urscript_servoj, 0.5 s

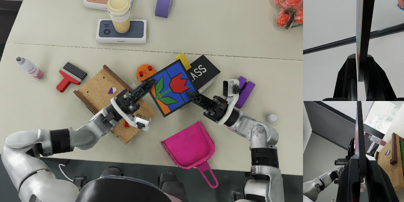R joints -34 -48 16 23 94 56 55, 306 -83 177, 29 92 24, 46 8 -88, 6. L joints -44 58 -72 -24 53 35 26, 315 15 190, 67 -68 29, 46 7 -89, 6. Camera 70 -22 728, 34 6 -94, 16 -99 0
servoj([-0.5956, -0.8369, 0.2847, 0.4018, 1.6472, 0.9729, 0.9668]) # right
rq_move(237) # right
servoj([-0.7660, 1.0144, -1.2626, -0.4223, 0.9235, 0.6164, 0.4519]) # left
rq_move(236) # left

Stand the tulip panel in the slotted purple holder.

servoj([-0.5928, -0.8343, 0.2839, 0.3938, 1.6536, 0.9759, 0.9642]) # right
rq_move(255) # right
servoj([-0.7672, 1.0121, -1.2614, -0.4224, 0.9267, 0.6169, 0.4579]) # left
rq_move(160) # left
